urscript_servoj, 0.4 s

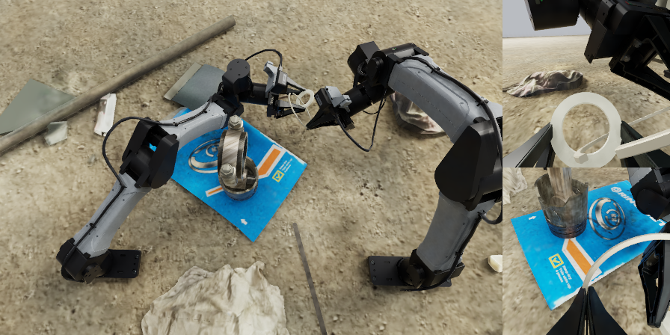R joints 18 126 104 -74 -57 -99, 348 -142 142, -30 79 -54, 93 38 3, 3. L joints -38 164 131 35 61 0, 439 -124 119, -14 -99 1, -99 14 -1, 55. Camera 54 -4 717, 30 2 -95, 2 -100 -2
servoj([0.3073, 2.2057, 1.8232, -1.2901, -1.0007, -1.7226]) # right
rq_move(247) # right
servoj([-0.6568, 2.8682, 2.2796, 0.6045, 1.0577, -0.0044]) # left
rq_move(113) # left

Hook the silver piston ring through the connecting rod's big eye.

rq_move(255) # right
servoj([-0.6538, 2.9029, 2.2941, 0.6209, 1.0902, -0.0217]) # left
rq_move(218) # left
